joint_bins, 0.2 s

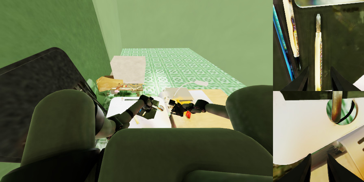R joints -16 74 -47 -109 20 20 -29, 400 -264 102, 20 38 -90, 88 -47 0, 23. L joints -7 2 -40 -82 15 69 9, 455 -41 47, 22 -15 -96, -60 -80 -1, 31. Torso joints 252. Base. Camera 64 58 726, 69 0 -72, 0 -100 0

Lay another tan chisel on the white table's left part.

128 128 128 128 128 128 128 68 128 128 128 128 129 129 128 87 128 128 128 128
